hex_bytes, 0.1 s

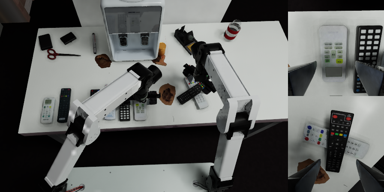R 256 805 416, 9 100 -3, 63 -8 -77, 69. L 0 834 340, -3 100 -2, -100 -3 -5, 67. Camera 893, 2 91 41, 100 -3 0

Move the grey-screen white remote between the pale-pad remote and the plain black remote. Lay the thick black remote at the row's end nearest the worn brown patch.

7CB7FD8A87C59308B93407FA7FC8888008008003BC
